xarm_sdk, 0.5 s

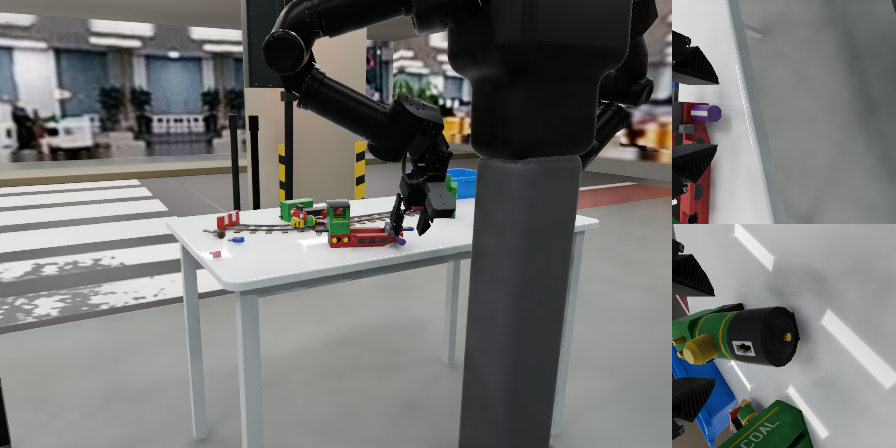R 323 -294 82, 72 -33 -61, 63 69 36, 67. L 185 144 58, 51 -16 -85, 31 95 0, 49. Camera -729 828 344, 86 -46 -23, -47 -88 0
right.set_servo_cartesian([323.4, -293.7, 82.1, 149.3, 44.6, 114.8])
right.set_gripper_position(579)
left.set_servo_cartesian([184.6, 144.4, 58.4, 179.7, 32.1, 161.9])
left.set_gripper_position(422)

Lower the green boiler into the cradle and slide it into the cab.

right.set_servo_cartesian([342.5, -303.0, 64.8, 149.2, 44.6, 114.7])
right.set_gripper_position(585)
left.set_servo_cartesian([184.7, 144.4, 58.4, 179.8, 32.1, 161.9])
left.set_gripper_position(423)
